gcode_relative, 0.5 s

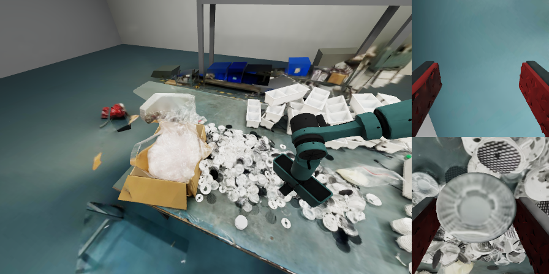R 591 -317 116, 10 -34 -94, 89 45 -6, 43. L 504 724 289, 7 73 -68, 25 -67 -70, 46. Base. Camera 390 -1 600, 69 0 -72, 0 -100 0

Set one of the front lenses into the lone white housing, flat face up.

T1 G91 G1 X21.0 Y-219.2 Z4.7 A6.0 B3.3 C-44.0 S33.0
T2 G91 G1 X-0.3 Y0.2 Z0.0 A0.0 B0.0 C0.0 S44.5
